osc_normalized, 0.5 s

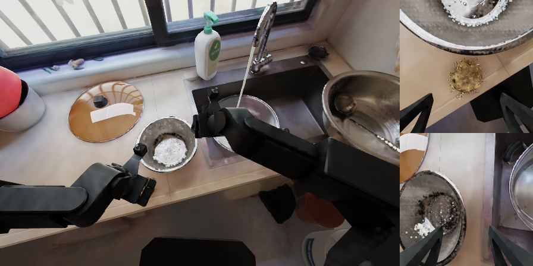R 532 -18 313, 33 47 -82, 30 -87 -38, 59. L 351 163 281, 16 -5 -99, -35 -94 0, 87. Camera 247 -35 811, 47 4 -88, 4 -100 -2

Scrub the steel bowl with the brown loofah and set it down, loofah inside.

[-0.006, 0.017, 0.003, 0.010, -0.008, -0.001, -0.20, 0.000, 0.000, 0.000, 0.000, 0.000, 0.000, -0.76]
